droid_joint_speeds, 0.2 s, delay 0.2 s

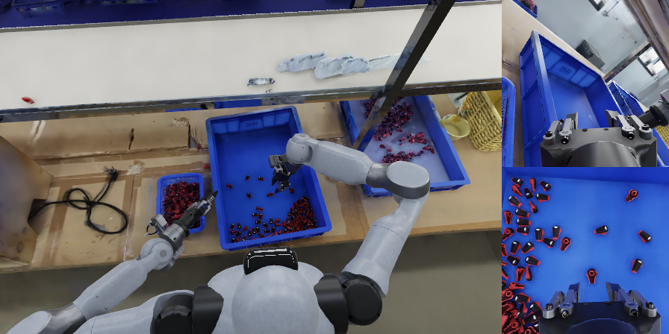R joints -147 -52 100 89 34 -30 -61, 476 -94 73, -5 27 -96, 99 17 0, 39. L joints 121 -8 -53 -133 -112 -10 1, 420 152 204, 76 -59 -27, -22 -63 75, 43. Camera -35 32 1252, 47 -3 -88, -9 -100 -2

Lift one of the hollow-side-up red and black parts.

[-0.22, -0.12, -0.03, -0.09, -0.02, 0.03, 0.19, 0.58, 0.00, 0.00, 0.00, 0.00, 0.00, 0.00, 0.00, 0.53]
